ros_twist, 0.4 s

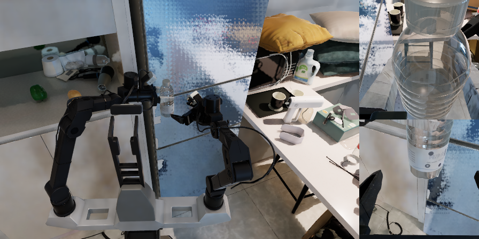R 243 -192 401, 68 70 -22, 72 -70 0, 101. L 308 -142 437, 25 -95 -17, -97 -25 0, 61. Camera -597 -147 1118, 73 -3 -68, -5 -100 0

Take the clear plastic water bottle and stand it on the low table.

right_twist: {linear: {x: 0.005, y: 0.001, z: 0.000}, angular: {x: 0.00, y: 0.00, z: 0.00}}
right_gripper: {position: 0.101}
left_twist: {linear: {x: 0.001, y: -0.006, z: -0.001}, angular: {x: 0.01, y: 0.01, z: -0.02}}
left_gripper: {position: 0.021}
